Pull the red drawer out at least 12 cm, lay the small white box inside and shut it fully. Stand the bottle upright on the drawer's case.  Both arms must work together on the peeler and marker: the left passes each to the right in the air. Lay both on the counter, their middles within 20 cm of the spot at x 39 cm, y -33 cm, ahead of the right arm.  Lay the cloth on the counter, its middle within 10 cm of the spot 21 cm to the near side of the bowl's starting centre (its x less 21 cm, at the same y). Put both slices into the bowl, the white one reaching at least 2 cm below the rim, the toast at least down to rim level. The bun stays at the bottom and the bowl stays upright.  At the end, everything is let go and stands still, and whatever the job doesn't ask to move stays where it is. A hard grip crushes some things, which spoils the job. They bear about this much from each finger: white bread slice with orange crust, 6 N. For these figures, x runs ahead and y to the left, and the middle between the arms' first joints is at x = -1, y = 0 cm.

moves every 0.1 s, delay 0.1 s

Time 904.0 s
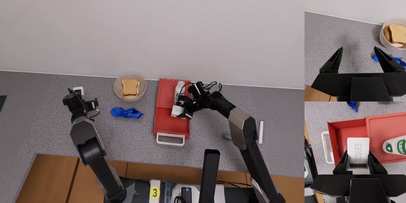C558 R529725369444582511519500598046 L414707383484557581598501518094

R480542486498492500490
R491541492498496500490
R497535496
R500526499
R500520499
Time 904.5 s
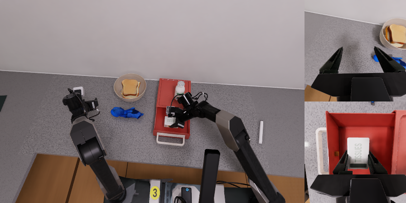C558 R524741366443582505511501599046 L414707383484557581598501518094

R500513500
R500508501
R500504501
hold
R500499501500500500516
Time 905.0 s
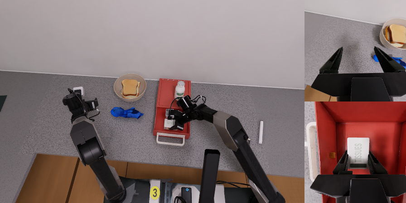C558 R523747365443582505511502599046 L414707383484557581598501518094

R500499501501500500516
R500499501501500500511
hold
hold
hold
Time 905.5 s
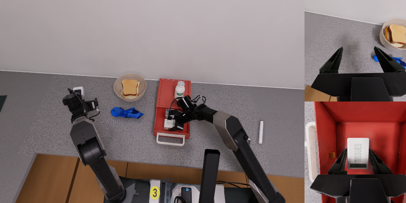C558 R523747365443582505511501599061 L414707383484557581598501518094

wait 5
R501493500
R502487500
R503475500
R503467501
R501461497499505500500
R500460493497510499500
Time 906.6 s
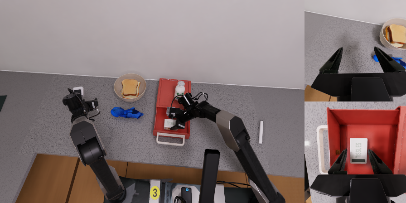C558 R525739365444583505512503599061 L414707383484557581598501518094

R497464483495517499484
R493469475494522498484
R491477463493528498473
R488481459492533500480
R489489454493534502472
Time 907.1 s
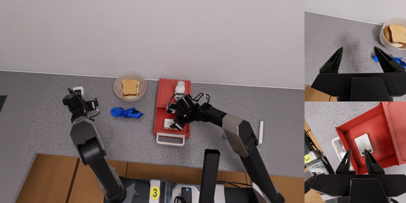C558 R525728355456588518560514578029 L414707383484557581598501518094

R489493456495535504481
R492502456495534506482
R492508457496534508490
R494518463498529508500
R494525467499523508500
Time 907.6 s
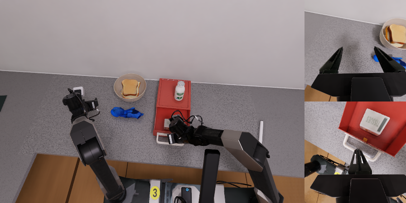C558 R522732338466586539593527523000 L414707383484557581598501518094

R497529475499516506500
R498530481499510504500
R499526490499505501500
R500524494
R500515497
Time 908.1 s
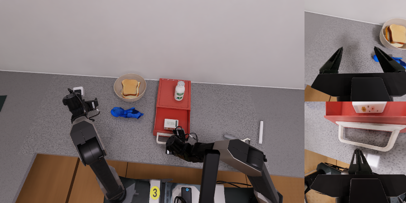C558 R521742332467583544594534506000 L414707383484557581598501518094

R500508498
R500503499
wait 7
R500500503
R500500507
R502500517
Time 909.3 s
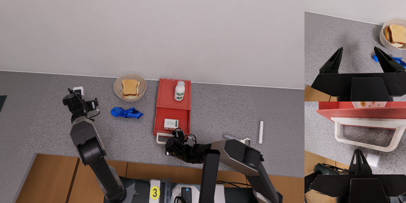C558 R521744331468584544594533506000 L414707383484557581598501518094

R503500525
R506501537
R507501544
R509501552
R509501556
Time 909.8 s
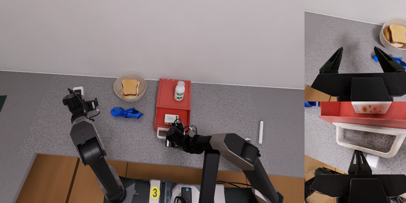C558 R521744344467584543594533508000 L414707383484557581598501518094

R509501555
R509502553
R508503543
R507503535
R506503525
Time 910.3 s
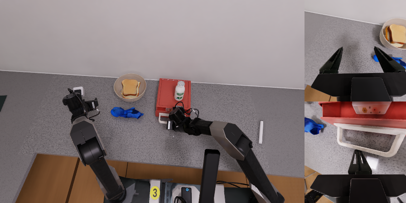C558 R523744365467584544594534507000 L414707383484557581598501518094

R505503518
R504503512
R504502509
R503501507
R503500506
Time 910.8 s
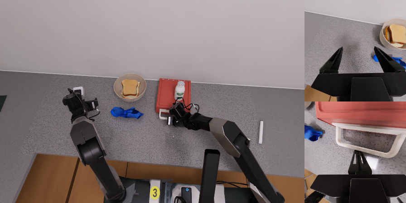C558 R524745370467584543594533506000 L414707383484557581598501518094

R503499505
R503498505
R503498505
R503498505
R503498505
R503498505
R502498504
R501499502
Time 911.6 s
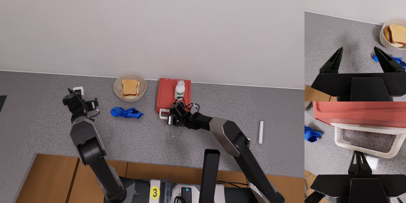C558 R525745371468584543594533506000 L414707383484557581598501518094

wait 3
R500499501
R500500502
R500500503
R500500503
hold
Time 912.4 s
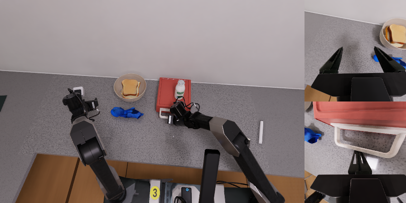C558 R525745372468584543594533506000 L414707383484557581598501518094

hold
hold
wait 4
R500500501
hold
R500500502
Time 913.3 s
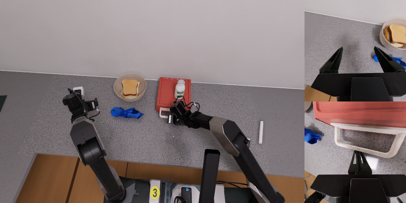C558 R525745373468584543594533506000 L414707383484557581598501518094

R500500502
hold
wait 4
R500493497
R499487492
R502477483
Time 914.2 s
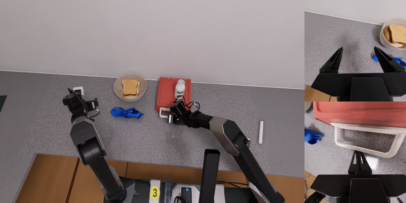C558 R526744373468584543594533505000 L414707383484557581598501518094

R503468475
R512461465500499501540
R520459458500498501540
R529460457500498501540
R532461460501499502540
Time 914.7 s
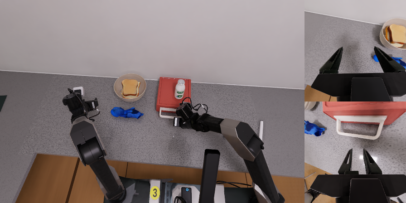C558 R535732360469585543595532505043 L414707383484557581598501518094

R528468467501499502540
R522474472501499502537
R511484482500499502521
R503493489499499501508
R498498493
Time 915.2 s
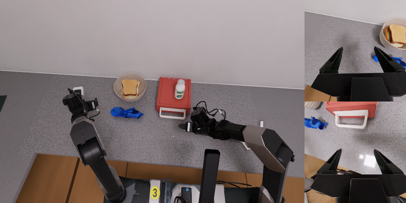C558 R544722352468583545594534505094 L414707383484557581598501518094

R498501493
R498502493
R498502493
R498502494
R499502496
R499501498
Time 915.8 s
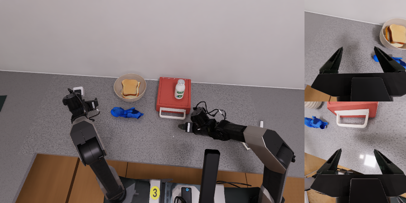C558 R543722351467583545594534505094 L414707383484557581598501518094

hold
hold
hold
hold
hold
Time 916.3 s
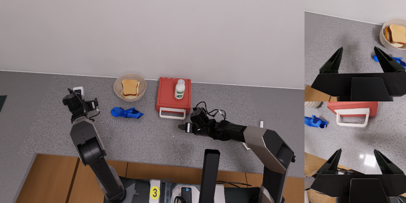C558 R543722351467584544594534505094 L414707383484557581598501518094

hold
hold
hold
hold
hold
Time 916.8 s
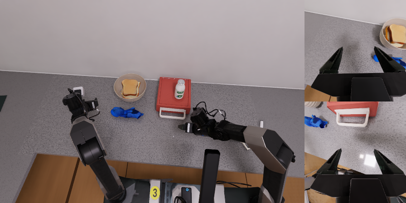C558 R543722350467584544594534505094 L414707383484557581598501518094

hold
hold
hold
hold
hold
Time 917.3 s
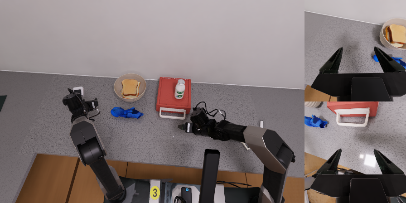C558 R543722350467584544594534505094 L414707383484557581598501518094

done
